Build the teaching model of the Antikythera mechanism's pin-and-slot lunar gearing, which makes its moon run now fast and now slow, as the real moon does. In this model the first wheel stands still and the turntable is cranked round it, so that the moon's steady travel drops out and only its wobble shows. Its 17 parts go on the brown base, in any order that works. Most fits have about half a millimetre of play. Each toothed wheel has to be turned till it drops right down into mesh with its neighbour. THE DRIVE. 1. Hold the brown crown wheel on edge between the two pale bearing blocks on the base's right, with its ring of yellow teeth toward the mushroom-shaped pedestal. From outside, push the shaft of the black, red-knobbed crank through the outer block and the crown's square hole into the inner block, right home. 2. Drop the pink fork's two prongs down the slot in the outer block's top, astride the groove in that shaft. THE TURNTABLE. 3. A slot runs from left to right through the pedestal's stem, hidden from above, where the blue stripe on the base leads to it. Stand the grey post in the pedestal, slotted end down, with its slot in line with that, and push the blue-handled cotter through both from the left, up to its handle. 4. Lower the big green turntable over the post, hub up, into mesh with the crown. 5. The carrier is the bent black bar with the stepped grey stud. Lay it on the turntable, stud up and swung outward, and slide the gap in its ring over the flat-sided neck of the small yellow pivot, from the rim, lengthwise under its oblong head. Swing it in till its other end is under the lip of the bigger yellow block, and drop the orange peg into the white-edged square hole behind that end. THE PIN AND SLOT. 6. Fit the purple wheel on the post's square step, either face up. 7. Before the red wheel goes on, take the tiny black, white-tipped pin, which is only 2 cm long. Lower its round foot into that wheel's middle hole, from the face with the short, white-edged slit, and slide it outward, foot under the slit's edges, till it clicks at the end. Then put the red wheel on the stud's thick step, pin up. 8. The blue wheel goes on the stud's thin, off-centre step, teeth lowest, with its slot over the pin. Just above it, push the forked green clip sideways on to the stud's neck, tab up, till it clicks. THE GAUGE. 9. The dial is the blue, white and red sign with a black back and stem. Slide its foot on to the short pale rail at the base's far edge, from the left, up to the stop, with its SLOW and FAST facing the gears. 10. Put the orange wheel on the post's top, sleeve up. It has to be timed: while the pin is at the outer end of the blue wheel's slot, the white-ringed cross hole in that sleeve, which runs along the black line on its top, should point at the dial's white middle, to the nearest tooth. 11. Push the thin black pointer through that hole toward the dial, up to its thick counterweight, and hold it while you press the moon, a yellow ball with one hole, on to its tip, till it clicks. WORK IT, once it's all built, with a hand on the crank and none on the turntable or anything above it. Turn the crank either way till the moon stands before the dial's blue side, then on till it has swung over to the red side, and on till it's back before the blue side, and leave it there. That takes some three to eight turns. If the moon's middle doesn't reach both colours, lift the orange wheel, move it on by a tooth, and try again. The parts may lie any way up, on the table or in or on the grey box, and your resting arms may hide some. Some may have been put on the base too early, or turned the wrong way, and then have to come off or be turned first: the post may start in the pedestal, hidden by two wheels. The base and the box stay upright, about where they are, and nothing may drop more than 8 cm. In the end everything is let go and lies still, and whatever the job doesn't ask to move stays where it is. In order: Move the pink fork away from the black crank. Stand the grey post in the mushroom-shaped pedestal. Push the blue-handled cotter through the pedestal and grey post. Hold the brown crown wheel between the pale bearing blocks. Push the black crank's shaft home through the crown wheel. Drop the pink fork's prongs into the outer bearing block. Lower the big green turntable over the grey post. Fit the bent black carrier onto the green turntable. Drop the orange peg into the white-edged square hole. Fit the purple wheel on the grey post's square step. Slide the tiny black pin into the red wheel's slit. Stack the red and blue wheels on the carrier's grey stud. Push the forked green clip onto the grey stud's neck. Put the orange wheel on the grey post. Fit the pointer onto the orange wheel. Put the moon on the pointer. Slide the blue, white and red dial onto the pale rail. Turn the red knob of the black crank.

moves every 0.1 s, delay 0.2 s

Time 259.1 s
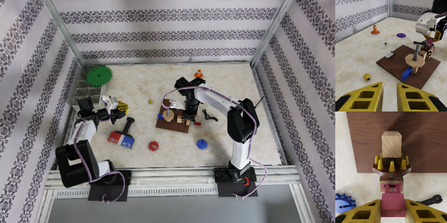C560 R526718364500600500520500598021 L449694365585522548549499413012

R501506498
R501506497
R501503497
R501500497499499498490
R501501497
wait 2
R500501499
R501501500
R502502501
R502502500
R502502500500500499490
R501502499
R500503498
R500503500
R501503500
R501503500
R502504500
R502504500
R502504500
R502504500
R502504500
R502504500
R501504500
R501504500
R501504500
R501504500
R501504500
R501504500
R501504500
R501504500
R501502498
R501500497499499498490
R502500497
R503500497
R504501497
R505501497500500499490
R505501497
R505502497
R505502498
R504502498
R503502498
R501502498
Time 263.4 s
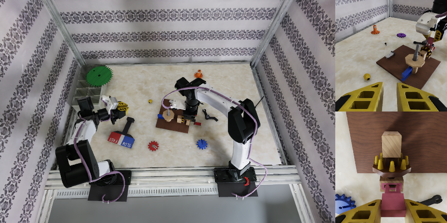C560 R526718364499600501520499598021 L449694365585522548549499413012

R501502498
R501502498
R501502498
R501502498
R501502498
R501502498
R501502498
R501502498
R501502498
R501502498
R501502498
R501502498
R501502498
R501500498
R502498497499499498490
R501497497
R501497497
R501497498
R501497498
R501498498
R501498498
R501498498
R501498498
R501498498
R502498498
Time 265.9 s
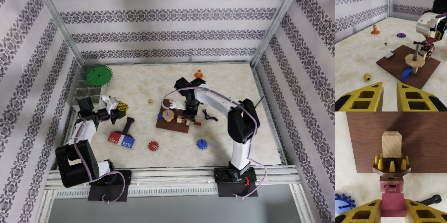C560 R526718364500600501519499598021 L449694365585522548549499413012

R501498498
R501498498
R501498498
R501498499
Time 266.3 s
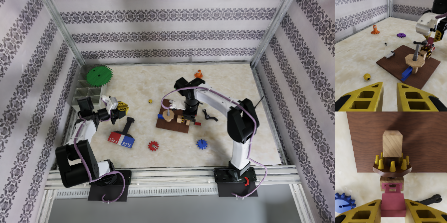C560 R526718364501600500519500598021 L449694365585522548549499413012

R500498501
R499498501
R499498501
R499498501
R499498501
R500498502
R501499503
R501500503
R501501503
R501502504
R501503503
R501504503
R501505503
R501506503
R501507503
R500508503
R501510503
R501510503
R501509503
R501507502
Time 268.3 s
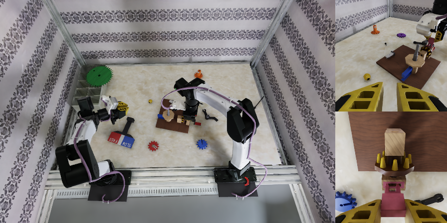C560 R526719364502600500519500598021 L449694365585522548549499413012

R501507502
R501506502
R500503501
hold
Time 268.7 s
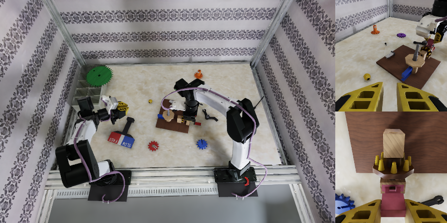C560 R526720364502600500519500598021 L449694365585522548549499413012

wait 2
R499504501
R498506502500501501490
R498506502
R498507501
R498507499
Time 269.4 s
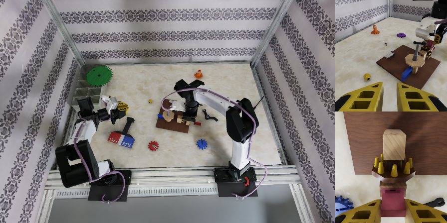C560 R526722364502600500518500598021 L449694365585522548549499413012

R498505499
R499502499
R499502499
R499502499
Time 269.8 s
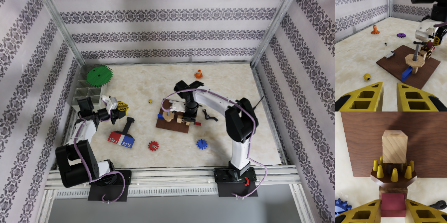C560 R526723364502600500518500598021 L449694365585522548549499413012

R499502499
R499502499
R499502499
R499502499
R499502499
R499502499
R499502499
R499502499
R499502499
R499502499
R499502499500500501514
R500501499500500500510
R500500499500500500507
R497495503
R498486501
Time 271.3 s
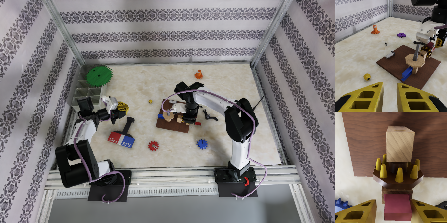C560 R527725363503600499518501598032 L449694365585522548549499413012

R499478499500500500500
R497469501501500501500
R495461503
R497469501
R500478498
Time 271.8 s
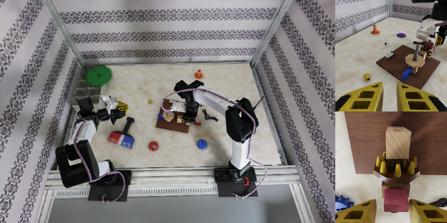C560 R526720364502600500518500598032 L449694365585522548549499413012

R502487495
R501488496
R500488498
R499488499
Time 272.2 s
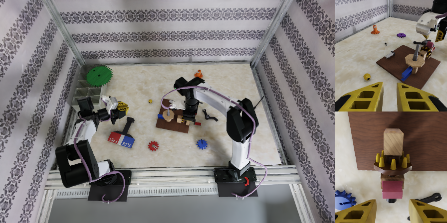C560 R526718364502600499518500598032 L449694365585522548549499413012

R499488500
R499490500
R499494499
R499495499
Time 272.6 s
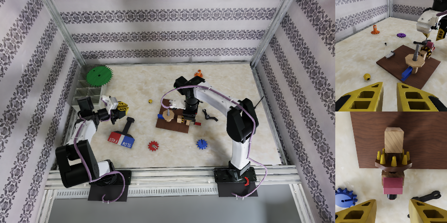C560 R526716364503600499518501598032 L449694365585522548549499413012

R499496500
R499496500
R498497501
R498498500
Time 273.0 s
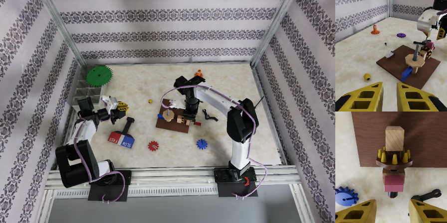C560 R526715363503600499519501598032 L449694365585522548549499413012

R499500500
hold
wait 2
L497505511504497506512
L494511522508494512512
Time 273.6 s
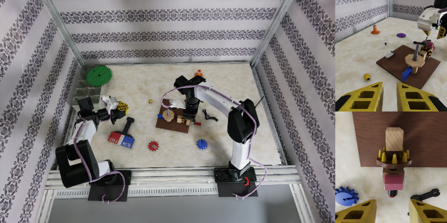C560 R526715363502600500519500598032 L449694365585522548549499413012

L491516533511491518507
L490519541514490521500
L488518546515489523500
L485513550517489524500
